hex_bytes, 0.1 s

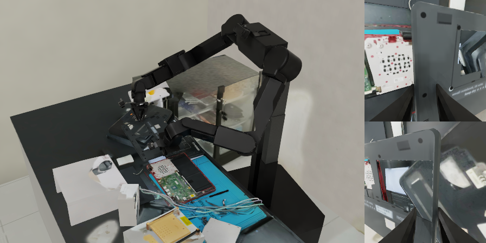R -211 1146 1691, 6 89 -46, -40 44 80, 30. L -85 1156 1446, -32 89 32, -42 -43 80, 31. Camera 1259, 0 56 83, 100 0 0

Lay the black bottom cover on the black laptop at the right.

8138A07BA80580F820B6480989C8528017F2800B47
